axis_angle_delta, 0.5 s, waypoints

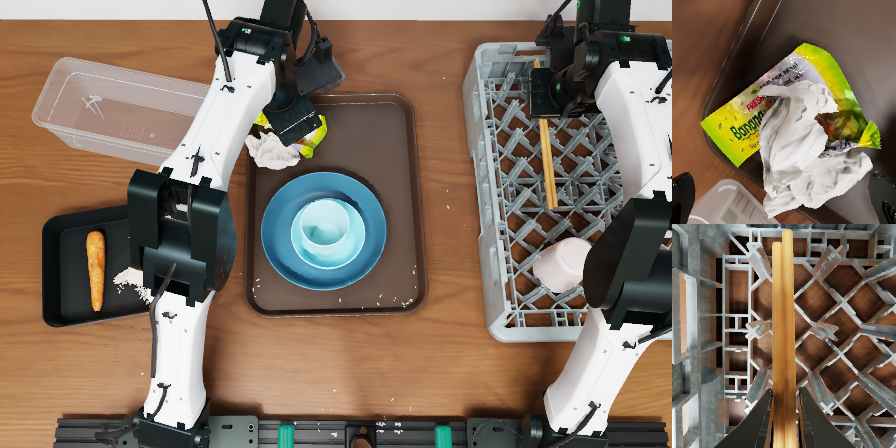R 497 -280 146, 35 2 -94, 5 -100 0, 11. L 501 121 115, 26 -5 -97, -82 -53 -19, 83. Camera 28 34 907, 33 1 -94, 1 -100 -1

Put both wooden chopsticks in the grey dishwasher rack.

right position: 1.4 -0.6 2.6; rotation: 0.00 -0.96 -0.29 5.0; gripper: 0.6
left position: 0.4 -0.2 -0.8; rotation: -0.07 0.53 -0.84 0.9; gripper: 8.3
